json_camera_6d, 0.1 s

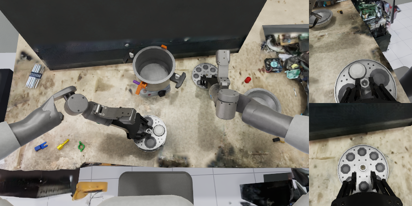R 219 -104 890, 1 -42 91, 100 1 -1, 29. L -20 98 761, 85 36 39, -23 91 -33, 18. Camera 849, 0 -34 -94
{"right": {"position": [0.219, -0.104, 0.890], "rotation": [0.005, -0.907, -0.421, 1.000, 0.009, -0.007], "gripper": 0.029}, "left": {"position": [-0.020, 0.098, 0.761], "rotation": [0.478, -0.189, -0.858, -0.232, 0.915, -0.331], "gripper": 0.018}}

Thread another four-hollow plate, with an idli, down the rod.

{"right": {"position": [0.219, -0.104, 0.890], "rotation": [0.006, -0.907, -0.422, 1.000, 0.010, -0.007], "gripper": 0.029}, "left": {"position": [-0.019, 0.098, 0.763], "rotation": [0.477, -0.189, -0.858, -0.229, 0.916, -0.329], "gripper": 0.000}}
